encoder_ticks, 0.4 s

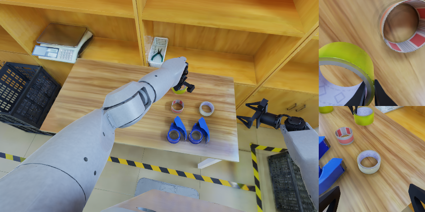R joints -4 -38 15 77 -14 -2 53, 573 -286 197, 45 74 -50, 86 -51 0, 90. L joints 50 6 -62 -29 -42 -4 65, 700 76 107, 0 1 -100, -90 44 1, 12. Torso joints -92. Base. Head 11 63. Camera 147 72 932, 45 9 -89, 20 -98 0
2005,1620,2216,2924,1886,2021,2646,90,2613,2117,1346,1714,1572,2006,2793,12,-92,0,0,2048,2178,2767

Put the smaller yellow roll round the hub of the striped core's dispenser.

2005,1620,2215,2926,1886,2020,2646,90,2613,2120,1347,1705,1571,2006,2793,0,-78,0,0,2048,2178,2768
